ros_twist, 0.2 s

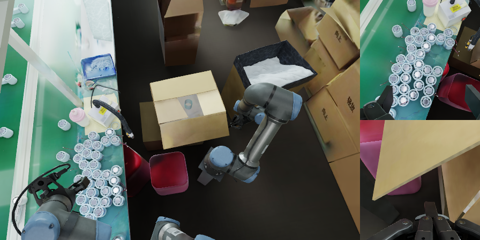R 52 -640 -137, 49 55 -68, 67 -74 -11, 0. L 409 200 549, 45 -19 -87, -38 -93 0, 87. Camera 40 39 1359, 21 -32 -92, -83 -56 0

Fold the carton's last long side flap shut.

right_twist: {linear: {x: 0.080, y: 0.095, z: -0.001}, angular: {x: 0.00, y: 0.00, z: 0.00}}
right_gripper: {position: 0.000}
left_twist: {linear: {x: 0.000, y: 0.000, z: 0.000}, angular: {x: 0.00, y: 0.00, z: 0.00}}
left_gripper: {position: 0.087}
